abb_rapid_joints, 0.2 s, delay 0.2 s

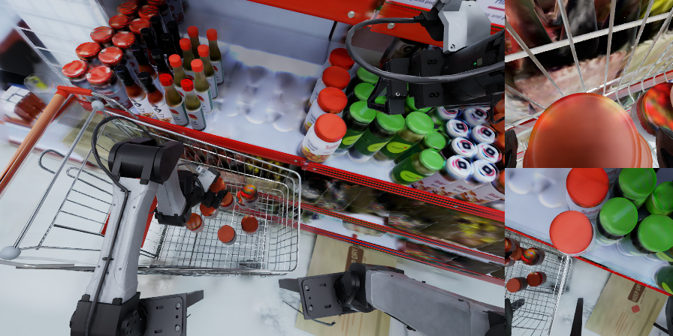R joints -12 78 99 -84 -6 -11, 278 -272 315, 47 0 -88, 1 -100 1, 98. L joints -13 165 53 69 26 16, 377 69 -213, 54 -57 -62, -68 -73 8, 93. Camera 56 6 562, 44 -10 -89, -11 -99 5
T_ROB_R: MoveAbsJ [-12.2,77.7,99.3,-84.2,-5.6,-11.5], vmax, fine, tool0;
T_ROB_R: g_MoveTo 98.2;
T_ROB_L: MoveAbsJ [-12.7,165.4,53.3,68.8,25.7,16.4], vmax, fine, tool0;
T_ROB_L: g_MoveTo 92.8;

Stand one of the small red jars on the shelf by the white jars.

T_ROB_L: MoveAbsJ [-13.4,168.2,56.2,68.9,24.7,15.5], vmax, fine, tool0;
T_ROB_L: g_MoveTo 51.1;
